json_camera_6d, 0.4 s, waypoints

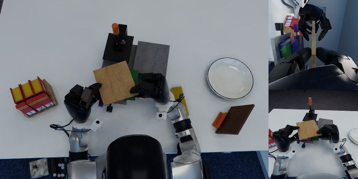R -8 2 710, -100 -6 2, 0 -35 -94, 7, tips -11 78 126, -11 93 124, -49 43 59. L -112 -6 710, 58 -76 29, 0 -35 -93, 29, tips 8 63 126, 9 100 133, 46 40 57. Camera 849, 0 -36 -93
{"right": {"position": [-0.008, 0.002, 0.710], "rotation": [-0.068, 0.934, -0.350, 0.003, -0.350, -0.937], "gripper": 0.007, "thumb": [-0.011, 0.078, 0.126], "index": [-0.011, 0.093, 0.124], "middle": [-0.049, 0.043, 0.059]}, "left": {"position": [-0.112, -0.006, 0.710], "rotation": [-0.816, -0.539, 0.209, -0.005, -0.355, -0.935], "gripper": 0.029, "thumb": [0.008, 0.063, 0.126], "index": [0.009, 0.100, 0.133], "middle": [0.046, 0.040, 0.057]}}

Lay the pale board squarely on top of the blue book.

{"right": {"position": [-0.007, 0.002, 0.710], "rotation": [-0.068, 0.934, -0.351, 0.006, -0.351, -0.936], "gripper": 0.000, "thumb": [-0.011, 0.078, 0.126], "index": [-0.011, 0.093, 0.124], "middle": [-0.049, 0.043, 0.059]}, "left": {"position": [-0.109, -0.011, 0.713], "rotation": [-0.817, -0.537, 0.210, -0.002, -0.361, -0.933], "gripper": 0.000, "thumb": [0.004, 0.075, 0.123], "index": [0.006, 0.088, 0.129], "middle": [0.046, 0.040, 0.057]}}
